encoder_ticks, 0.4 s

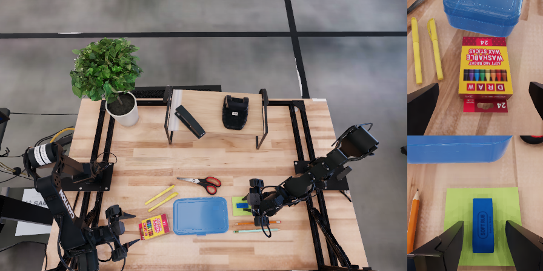R joints 33 89 27 6 19 25, -122 -167 26, -2 62 -79, 100 3 0, 35. L joints -71 96 50 -43 -48 -89, -214 256 85, 22 -71 -67, -96 -29 0, 79. Camera -291 14 1051, 42 -1 -91, -1 -100 1
2429,3058,2352,2119,2262,2337,35,1238,3136,2621,1555,1497,1040,79

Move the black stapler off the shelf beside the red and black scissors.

2429,2990,2354,2046,2267,2347,35,1238,3136,2621,1555,1497,1040,80
